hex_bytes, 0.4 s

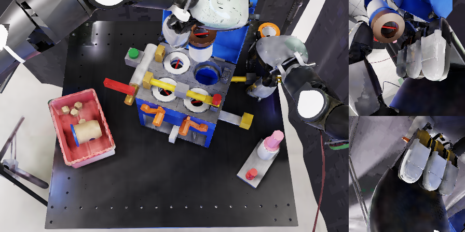R 187 704 403, -60 79 10, -5 8 -100, 41, tips 32 103 73, 33 36 79, 25 75 6, 39 75 -6, 52 74 -22. L 51 469 354, 3 100 -1, 93 -3 37, 48, tips 22 -104 71, 21 -31 74, 23 -72 9, 39 -70 -3, 56 -67 -12. Camera 721, 1 92 40, 100 -1 0

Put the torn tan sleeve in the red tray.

80080080080080080099A8008008008008008008008008008008008008008008007B48508B58147EF826FFF800800800800800800800800800800800800800800800
